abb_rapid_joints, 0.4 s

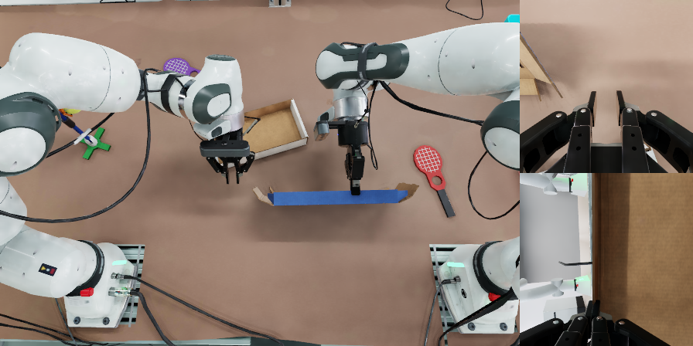R joints 41 31 -6 -111 36 73 -67, 181 -181 181, -96 -2 -27, 27 -3 -96, 3. L joints -17 24 -28 -124 -15 119 145, 247 144 83, -58 0 -82, 1 100 0, 26. Camera -65 22 1036, 33 4 -94, 1 -100 -4
T_ROB_R: MoveAbsJ [41.5,30.7,-5.6,-110.8,36.1,72.9,-67.3], vmax, fine, tool0;
T_ROB_R: g_MoveTo 3.4;
T_ROB_L: MoveAbsJ [-17.0,24.1,-27.9,-124.1,-15.4,119.4,145.3], vmax, fine, tool0;
T_ROB_L: g_MoveTo 25.9;

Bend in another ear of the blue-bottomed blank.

T_ROB_R: MoveAbsJ [35.4,50.2,-2.7,-92.8,40.4,59.0,-68.3], vmax, fine, tool0;
T_ROB_R: g_MoveTo 0.0;
T_ROB_L: MoveAbsJ [-15.1,23.6,-28.1,-125.3,-18.1,118.7,146.2], vmax, fine, tool0;
T_ROB_L: g_MoveTo 25.8;
